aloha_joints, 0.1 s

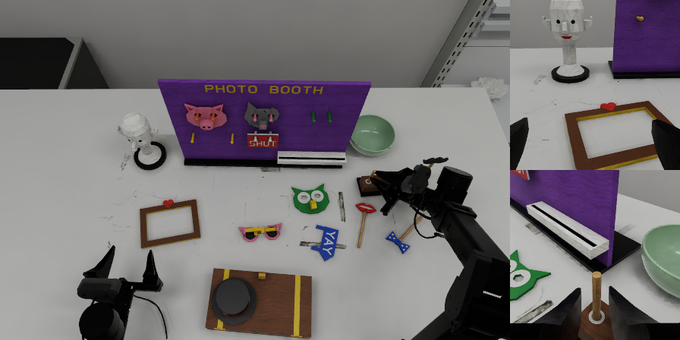R joints -18 108 64 -2 -59 -39, 453 -306 79, 65 68 -33, 73 -69 0, 21. L joints -1 1 0 -3 1 0, 241 299 99, 99 -4 -11, -4 -100 2, 88. Camera 5 0 908, 49 1 -87, 1 -100 -1
[-0.010, 0.021, -0.001, -0.052, 0.020, -0.002, 1.00, -0.308, 1.881, 1.125, -0.027, -1.031, -0.683, 0.24]

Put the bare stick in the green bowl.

[-0.010, 0.021, -0.001, -0.052, 0.020, -0.002, 1.00, -0.297, 1.891, 1.125, -0.004, -1.013, -0.663, 0.21]
